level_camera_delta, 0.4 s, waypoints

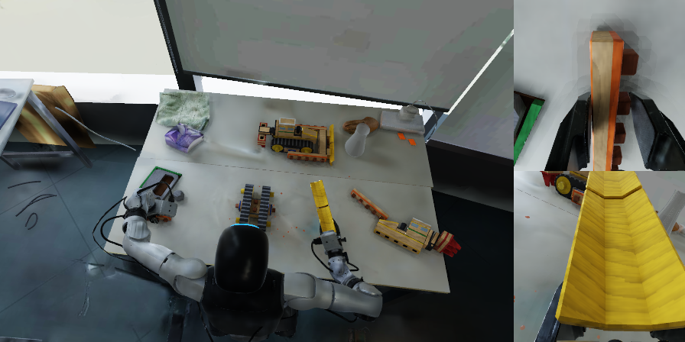R 250 1038 406, -9 7 99, 93 -35 11, 31. L -368 1093 442, 0 100 -1, -8 -1 -100, 27. Camera 1107, 0 86 51, 100 0 0

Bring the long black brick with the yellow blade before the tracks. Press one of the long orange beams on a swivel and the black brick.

R471475504519477472469 L496493505504498500473
